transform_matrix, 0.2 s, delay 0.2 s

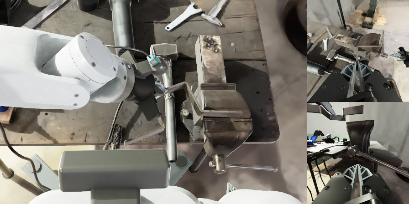R 112 -284 34, 97 23 -13, 23 -97 0, 0. L 287 -103 210, 24 -63 -74, -93 -36 0, 5. Camera -8 7 847, 39 -13 -91, -5 -99 12
right matrix: 0.123 0.231 0.965 0.112 0.031 -0.973 0.229 -0.284 0.992 0.002 -0.127 0.034; gripper: 0.000
left matrix: 0.265 -0.933 0.244 0.287 -0.692 -0.360 -0.625 -0.103 0.671 -0.003 -0.741 0.210; gripper: 0.005

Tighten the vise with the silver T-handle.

right matrix: 0.134 0.148 0.980 0.113 0.022 -0.989 0.147 -0.278 0.991 0.002 -0.135 0.011
left matrix: 0.268 -0.931 0.248 0.289 -0.692 -0.365 -0.624 -0.109 0.671 -0.004 -0.742 0.197; gripper: 0.000
